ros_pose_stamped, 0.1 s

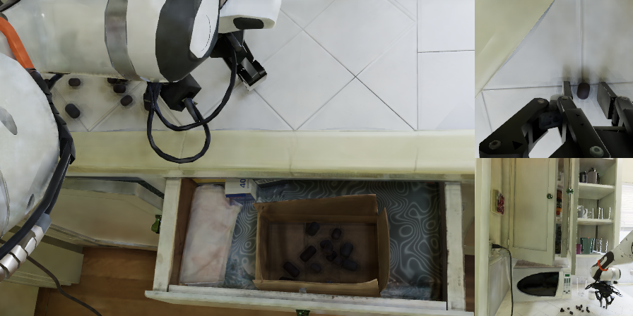R 573 -279 19, -1 0 -100, 97 23 -1, 33. Camera 174 -311 711, 38 11 -92, -35 -90 -26
pose: {position: {x: 0.5729, y: -0.2786, z: 0.0190}, orientation: {x: -0.621, y: -0.784, z: 0.003, w: 0.003}}
gripper: {position: 0.0332}

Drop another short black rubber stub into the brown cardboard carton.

pose: {position: {x: 0.5713, y: -0.2776, z: 0.0202}, orientation: {x: -0.620, y: -0.784, z: 0.002, w: 0.004}}
gripper: {position: 0.0298}
